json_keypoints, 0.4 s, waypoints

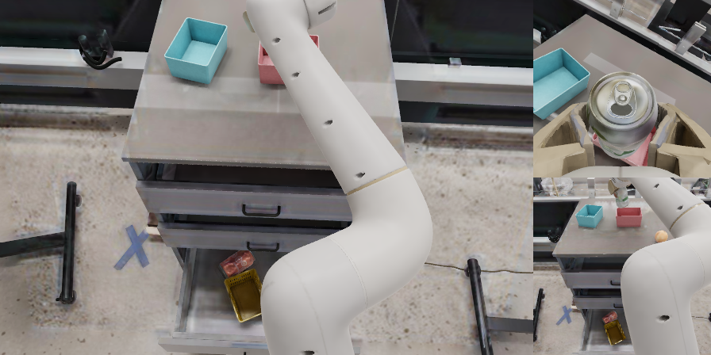R 871 -9 1057, 77 16 -62, 39 -88 26, 68. Camera 144 -20 1627, 51 1 -86, 2 -100 0
{"arm": {"points": [778.9, -27.6, 1131.2, 853.7, 30.1, 1045.1, 888.3, -47.6, 1068.2]}}

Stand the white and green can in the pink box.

{"arm": {"points": [813.3, -80.0, 1074.1, 898.5, -19.8, 1003.3, 916.6, -95.1, 1003.4]}}
